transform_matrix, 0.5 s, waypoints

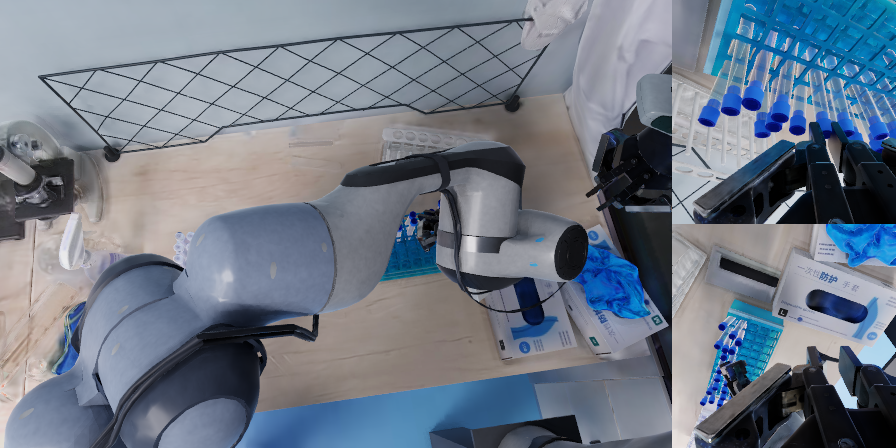R 390 -396 309, -10 23 -97, -92 -39 0, 22. L 455 -180 124, 47 28 -84, -48 88 2, 11. Camera 171 30 979, 33 -4 -94, -14 -99 0
right matrix: 0.379 -0.920 -0.097 0.390 -0.892 -0.391 0.225 -0.396 -0.246 0.001 -0.969 0.309; gripper: 0.022
left matrix: -0.741 -0.476 0.473 0.455 -0.388 0.879 0.277 -0.180 -0.548 0.022 -0.836 0.124; gripper: 0.011

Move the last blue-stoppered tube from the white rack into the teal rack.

right matrix: 0.375 -0.922 -0.097 0.390 -0.894 -0.388 0.225 -0.395 -0.245 0.002 -0.970 0.309; gripper: 0.021
left matrix: -0.730 -0.473 0.494 0.454 -0.383 0.881 0.278 -0.180 -0.566 0.014 -0.824 0.123; gripper: 0.000
